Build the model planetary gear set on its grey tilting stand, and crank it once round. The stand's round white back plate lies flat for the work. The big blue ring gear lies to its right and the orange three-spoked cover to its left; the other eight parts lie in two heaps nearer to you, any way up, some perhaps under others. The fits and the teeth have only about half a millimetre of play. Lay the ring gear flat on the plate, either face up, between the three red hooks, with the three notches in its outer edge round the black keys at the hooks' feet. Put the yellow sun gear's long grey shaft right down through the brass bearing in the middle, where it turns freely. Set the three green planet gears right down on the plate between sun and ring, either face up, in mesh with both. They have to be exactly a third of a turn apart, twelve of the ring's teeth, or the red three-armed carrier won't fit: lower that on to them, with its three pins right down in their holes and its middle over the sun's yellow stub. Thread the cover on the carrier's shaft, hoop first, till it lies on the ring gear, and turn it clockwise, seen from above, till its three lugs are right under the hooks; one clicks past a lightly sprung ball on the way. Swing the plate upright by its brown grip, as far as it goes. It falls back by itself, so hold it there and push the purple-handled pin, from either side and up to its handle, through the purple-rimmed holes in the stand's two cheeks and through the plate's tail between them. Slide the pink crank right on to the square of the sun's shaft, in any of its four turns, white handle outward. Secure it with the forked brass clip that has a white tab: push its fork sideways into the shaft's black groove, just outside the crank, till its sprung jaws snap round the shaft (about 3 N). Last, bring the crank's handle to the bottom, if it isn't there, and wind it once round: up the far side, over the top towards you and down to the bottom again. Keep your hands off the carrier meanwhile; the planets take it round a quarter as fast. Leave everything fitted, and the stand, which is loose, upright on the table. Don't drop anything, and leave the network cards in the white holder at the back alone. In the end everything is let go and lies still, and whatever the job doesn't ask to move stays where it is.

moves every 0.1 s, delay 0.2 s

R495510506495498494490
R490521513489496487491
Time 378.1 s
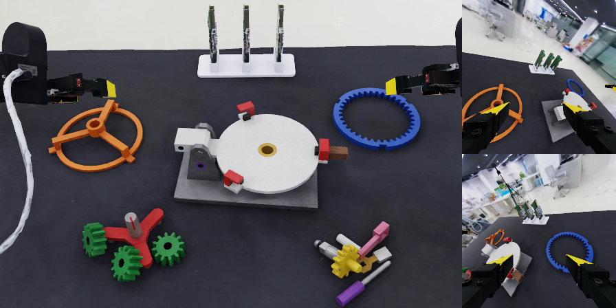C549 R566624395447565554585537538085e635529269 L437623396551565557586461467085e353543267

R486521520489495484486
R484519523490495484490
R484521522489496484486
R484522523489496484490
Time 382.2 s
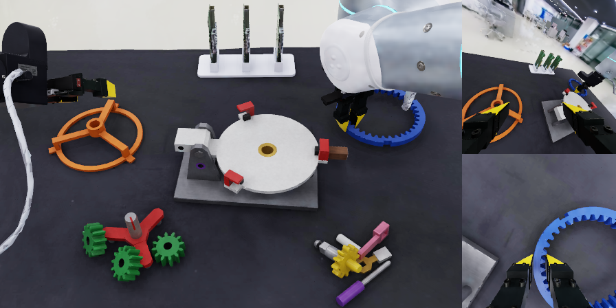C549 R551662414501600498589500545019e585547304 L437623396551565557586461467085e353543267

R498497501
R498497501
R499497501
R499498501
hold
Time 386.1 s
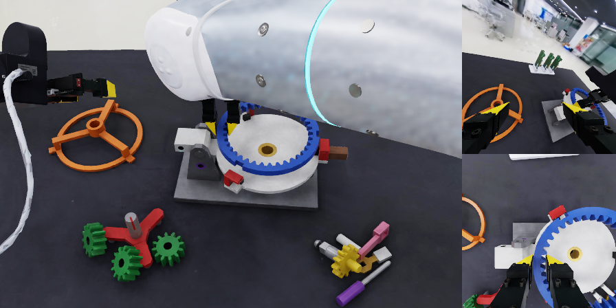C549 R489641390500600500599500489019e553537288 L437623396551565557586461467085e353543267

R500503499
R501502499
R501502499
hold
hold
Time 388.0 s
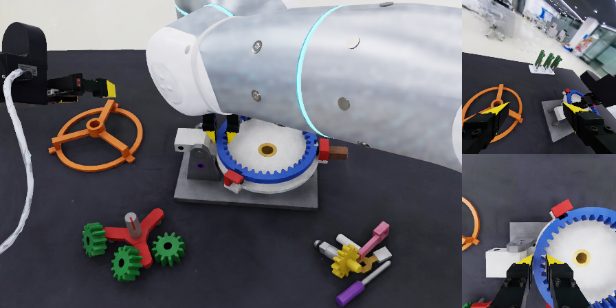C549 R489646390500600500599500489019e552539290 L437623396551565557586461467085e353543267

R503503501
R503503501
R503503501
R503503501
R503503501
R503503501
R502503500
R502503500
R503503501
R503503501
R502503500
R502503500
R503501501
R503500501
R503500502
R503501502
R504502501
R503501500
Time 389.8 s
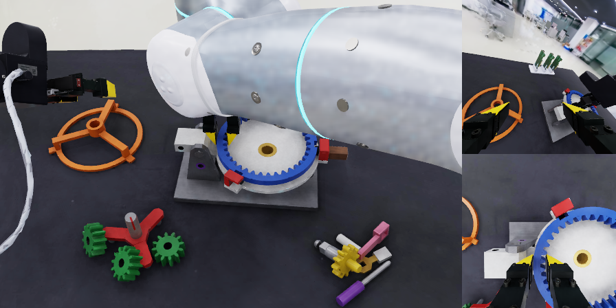C549 R489647390500600500599500489019e552539290 L437623396551565557586461467085e353543267

hold
R501500499
R500500499
R500500500
hold
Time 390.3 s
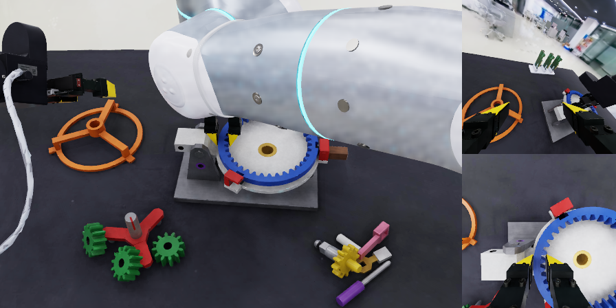C549 R490647390500600500599500489019e552539290 L437623396551565557586461467085e353543267

R500499501
R500501501
R500501500
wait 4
R500504501
R500507501
R500506500500500500514
R500503500500500500506
hold
hold
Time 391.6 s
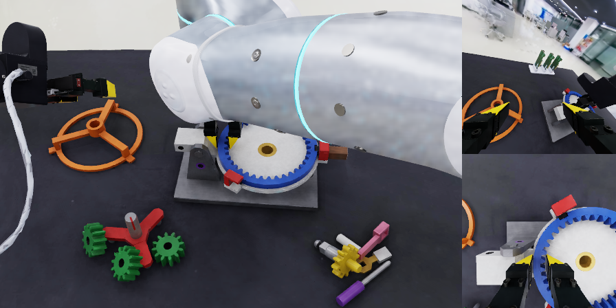C549 R489649390500600500599500489020e552540290 L437623396551565557586461467085e353543267

hold
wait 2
R500494500
R500488500
R499479500
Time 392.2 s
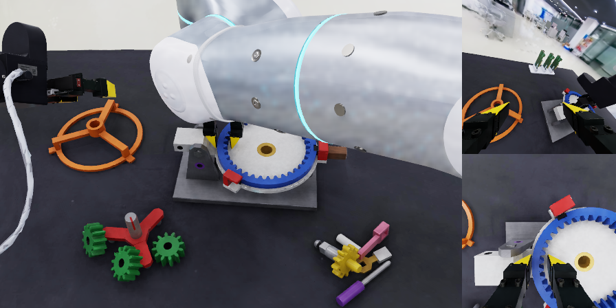C549 R490649390500600500599500488025e552540290 L437623396551565557586461467085e353543267

R498472501
R508478492502500506500
R518487482503499511500
R531496469501499510500
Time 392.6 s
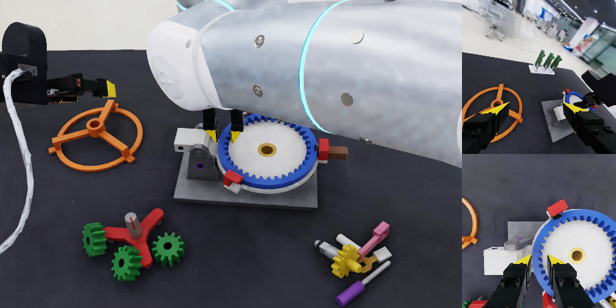C549 R490644390499600500599501489025e554537289 L437623396551565557586461467085e353543267

R535499467500499510500
R533498468501499511500
R533497468501499511500
R533499467500499510500
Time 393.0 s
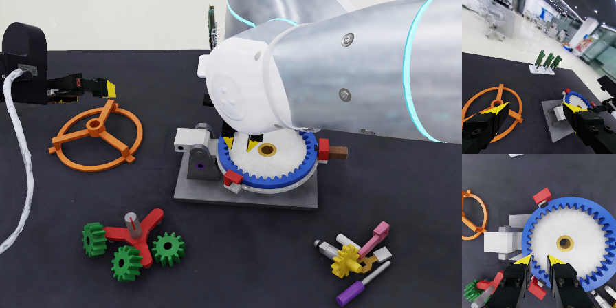C549 R498642381483598504598517491025e569526283 L437623396551565557586461467085e353543267

R532499468501499511500
R532499470501499511500
R533503469500499511500
R531504470501499511500
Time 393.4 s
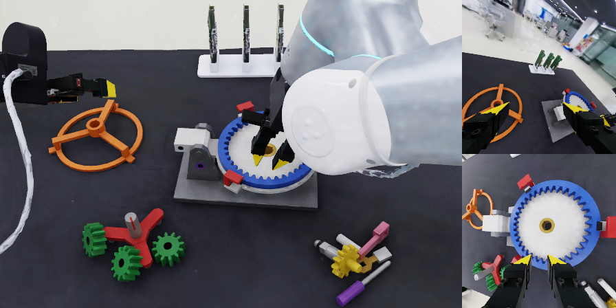C549 R508642370468595507595532495025e586520277 L437623396551565557586461467085e353543267

R530504468500500511500
R529506468500499512500
R529506470501499512500
R530507470500500511500
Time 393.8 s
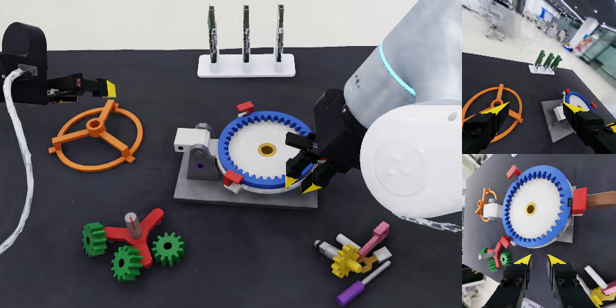C549 R519643360454588508589546498025e604519273 L437623396551565557586461467085e353543267

R529508470500500511500
R528509471501500512500
R528510471501499512500
R528511471500499512500
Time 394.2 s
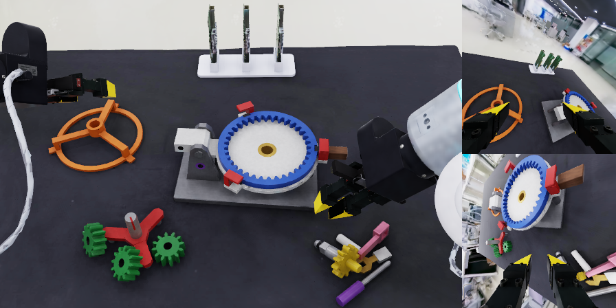C549 R529646349441580510580559502025e623523269 L437623396551565557586461467085e353543267

R528510474500501512500
R527508477500501511500
R519505485500501507500
R516503489500502506495
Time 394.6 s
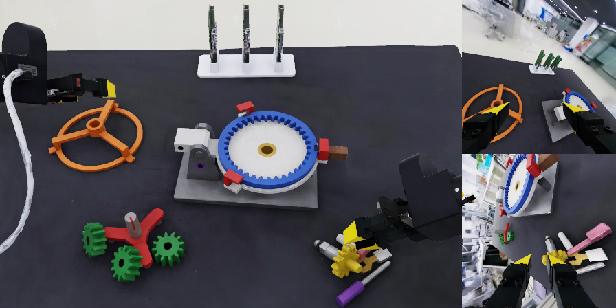C549 R538650338429570509570571506025e641530265 L437623396551565557586461467085e353543267

R513504488501500506495
R513505488500500505500
R512503492500501504500
R510502494501501503500
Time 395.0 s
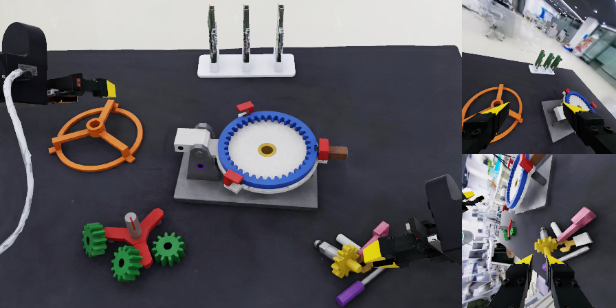C549 R544653333423563510564577507020e650535260 L437623396551565557586461467085e353543267

R508501494500500503500
R506501494
R506501497501501502500
R505500497
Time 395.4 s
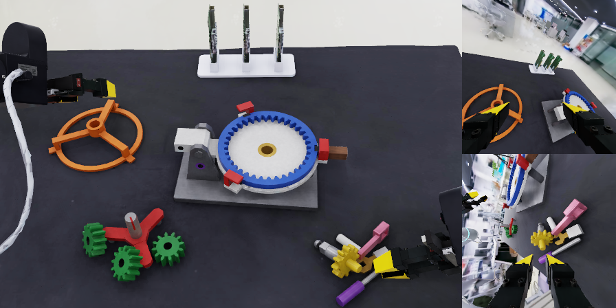C549 R547654330421560510561579507020e654537257 L437623396551565557586461467085e353543267

R506501497500500502500
R505500497
R504500500
R502498501
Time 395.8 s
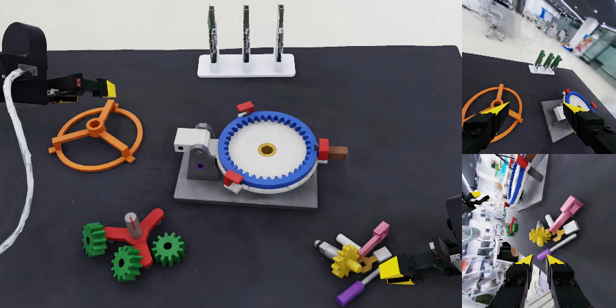C549 R548655328419558510559580508020e655537255 L437623396551565557586461467085e353543267

R500498501
R500498501
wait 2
R492504512501500501505
R484509522502499502505
R478515520501499501505
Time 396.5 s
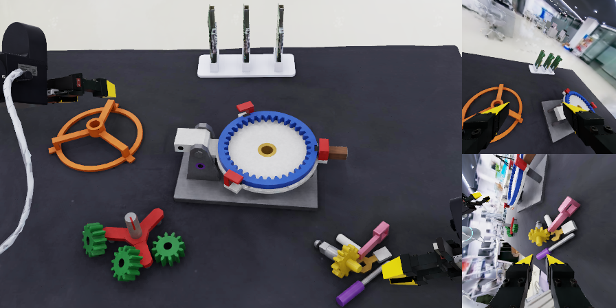C549 R549654329419558511558581508021e655538256 L437623396551565557586461467085e353543267

R476517512
R478516503
R482513500
R490507500499499500473
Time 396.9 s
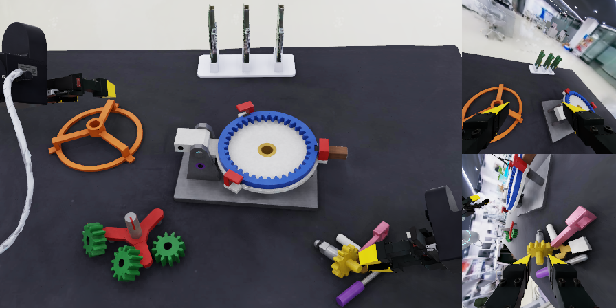C549 R542659335418556512557581510026e651541266 L437623396551565557586461467085e353543267

R495503499499499500473
R499501500500500500487
R499501500500500500487
R499501500500500500487
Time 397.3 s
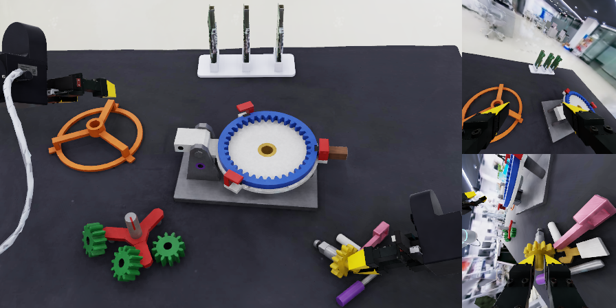C549 R539661335418556511557581509014e649542271 L437623396551565557586461467085e353543267

R499494500
R500487500
R500478500
R501473500
R501481500
R501492501
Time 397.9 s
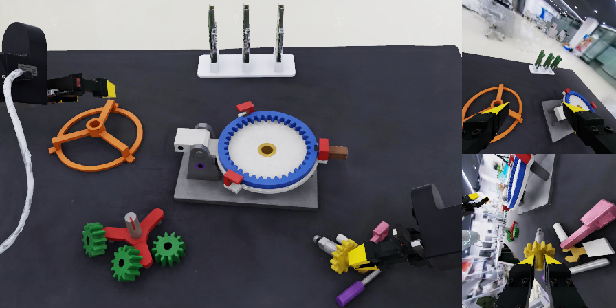C549 R538656335418556510557582508014e649540268 L437623396551565557586461467085e353543267

hold
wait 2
R494485510493502497490
R488469522486505494490
R483457532488505493490
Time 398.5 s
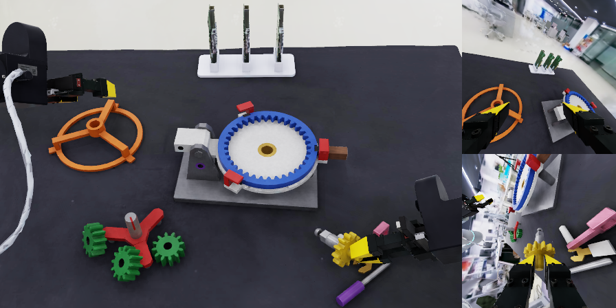C549 R538652336419557510558581505014e649537265 L437623396551565557586461467085e353543267

R482454534489505493490
R482455534488506492490
R482455535488506492490
R481459535489505493490
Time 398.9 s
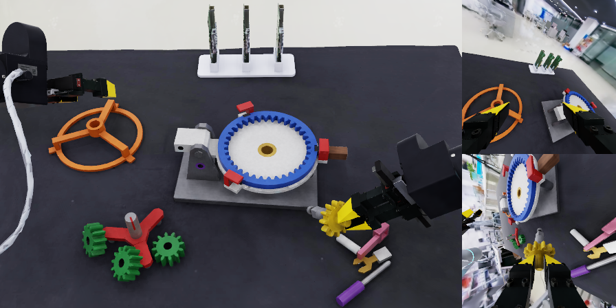C549 R533639344425566501565574480014e641530264 L437623396551565557586461467085e353543267

R481463536488506493490
R482471536487506493490
R481476537487506493490
R481485538487507492490
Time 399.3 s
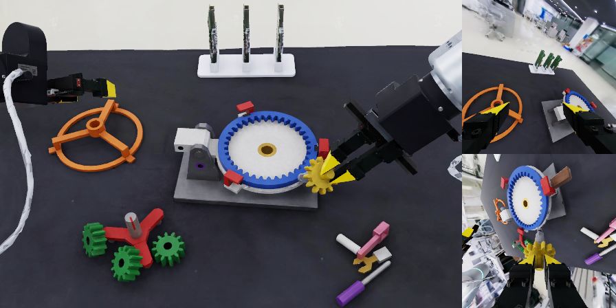C549 R526626355432573492569559459014e631525267 L437623396551565557586461467085e353543267

R481492537487506492490
R480501535486506493490
R480507537486507493490
R482513537485507492490
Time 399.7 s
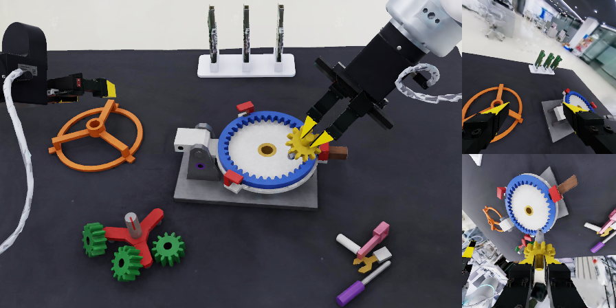C549 R521620365439577482571543444014e619524275 L437623396551565557586461467085e353543267

R483515536486507493490
R488511526492504496490
R490511522493503496490
R490509519491504496490
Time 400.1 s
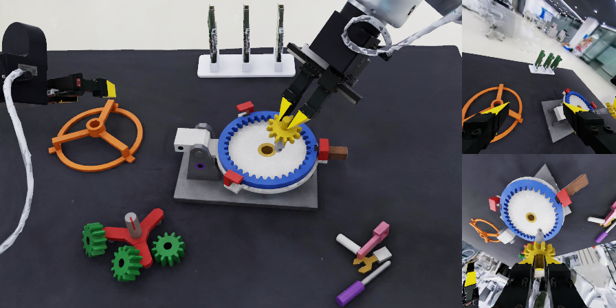C549 R514623377445578470568521429014e602531290 L437623396551565557586461467085e353543267

R489509522493504496490
R492509518495503497490
R494510513496502498490
R496510509497502499490
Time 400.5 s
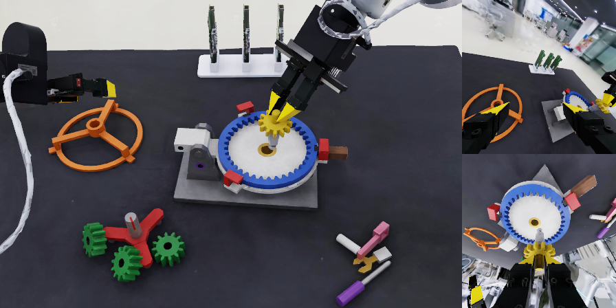C549 R511625383447577463565509425014e594538297 L437623396551565557586461467085e353543267

R497510507
R498508504498501499490
R498507504
R497507505498501499490
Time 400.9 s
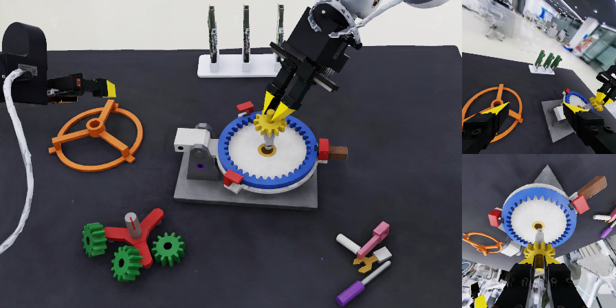C549 R509628386448576461564505423014e590542301 L437623396551565557586461467085e353543267

R498507504
R498506504
R499504502
R500502501
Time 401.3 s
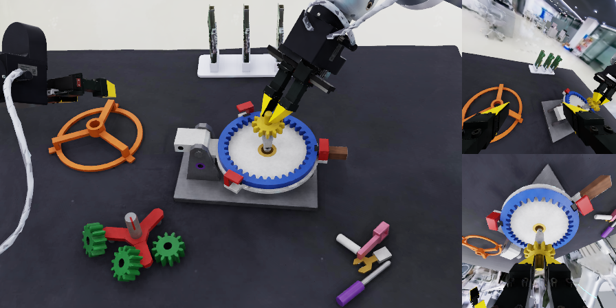C549 R508630387449576460563502423014e589544302 L437623396551565557586461467085e353543267

hold
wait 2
R500504501499501500490
R501506501
R502507501
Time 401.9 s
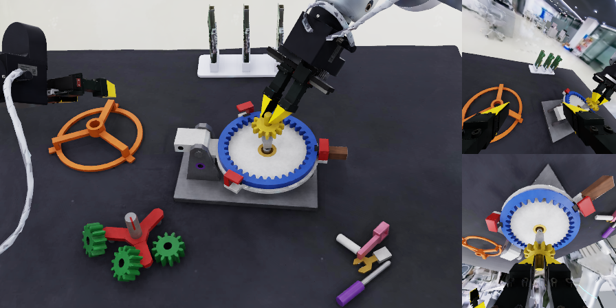C549 R508631387448576460563502422014e588545303 L437623396551565557586461467085e353543267

R502506501
R501505500
R500505500
R500505499
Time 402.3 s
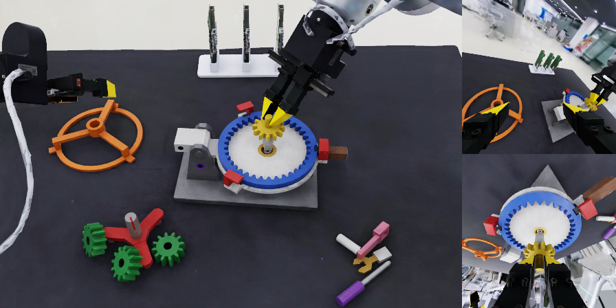C549 R509633388448576460562502422014e588546303 L437623396551565557586461467085e353543267

R500505499
R500505499
R500504499
R500503499
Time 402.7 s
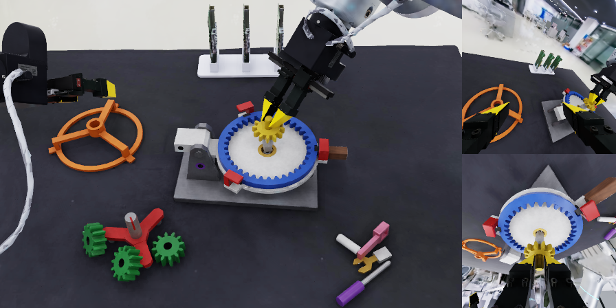C549 R509634388448576460562502422014e588546304 L437623396551565557586461467085e353543267

R501502499
R501502500
hold
hold
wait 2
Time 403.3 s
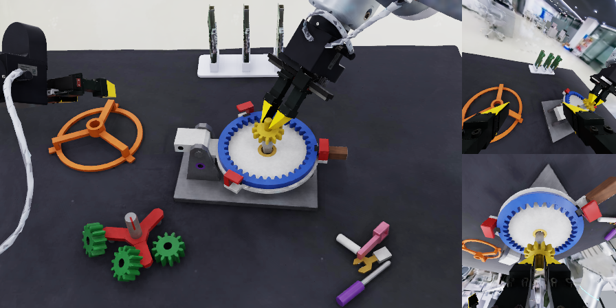C549 R509635387448576460562501422014e588546304 L437623396551565557586461467085e353543267

hold
R500504500
R500508500
R500512500
R500513499
R500513499
R500512499
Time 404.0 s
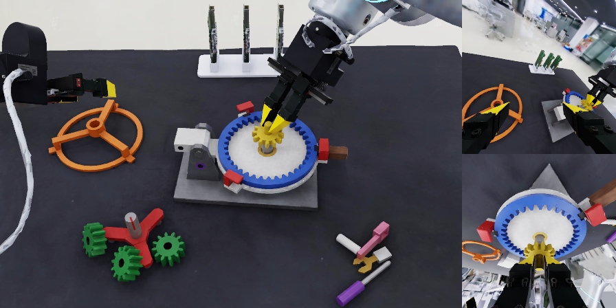C549 R509638388448576460563502422014e588547304 L437623396551565557586461467085e353543267

R500510499
R500508499
R500507500
R500505500
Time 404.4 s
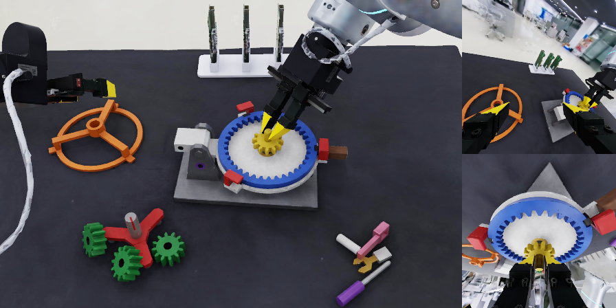C549 R509642387448576460562502422014e588548305 L437623396551565557586461467085e353543267

R500506500
R500506500
R500506499
R500504499
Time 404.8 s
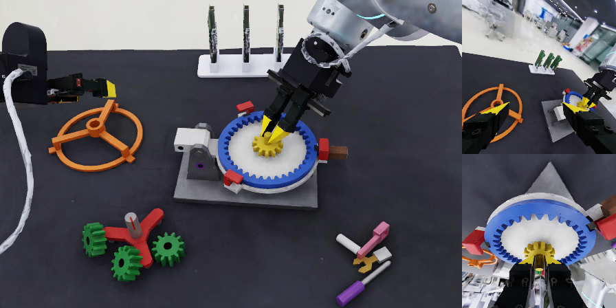C549 R509644388448576460563502422014e587549306 L437623396551565557586461467085e353543267

R500503500
R500502500
hold
hold
